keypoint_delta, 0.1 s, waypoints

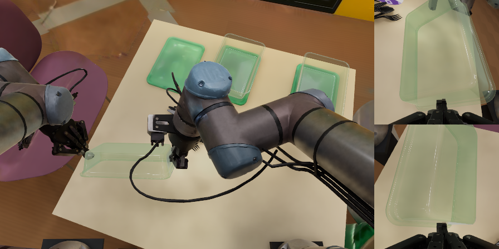R -31 656 208, -23 96 -14, -7 13 99, 0. L -271 675 220, 49 75 -45, -17 -43 -89, 0. Camera 769, 0 91 42, 100 0 0

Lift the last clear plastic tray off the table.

R498514551495468429494477416 L501520517505446453504463452
